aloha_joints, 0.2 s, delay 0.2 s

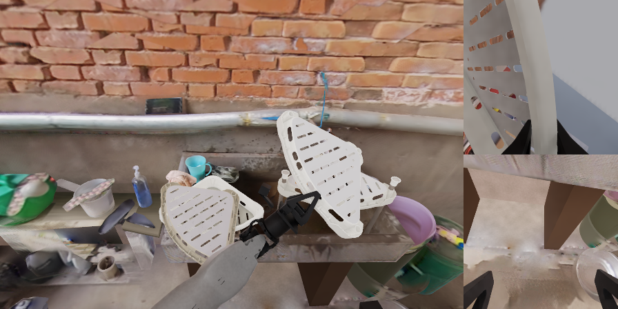R joints 36 -9 -5 120 -1 -31 1, 387 -299 21, 80 -6 -59, 4 -99 14, 89. L joints 26 16 -50 -86 87 -3 49, 548 -160 343, 18 -71 68, -81 29 52, 19. Torso joints -310. Base. Camera 152 58 757, 81 -2 -59, -2 -100 1
[0.457, 0.276, -0.870, -1.495, 1.527, -0.044, 0.858, 0.21, 0.629, -0.157, -0.092, 2.097, -0.023, -0.545, 0.025, 0.99, -0.310, 0.000, 0.000, 0.000]

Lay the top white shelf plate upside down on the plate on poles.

[0.386, 0.143, -0.856, -1.427, 1.673, -0.043, 0.817, 0.00, 0.629, -0.157, -0.092, 2.097, -0.023, -0.545, 0.025, 0.99, -0.310, 0.000, 0.000, 0.000]
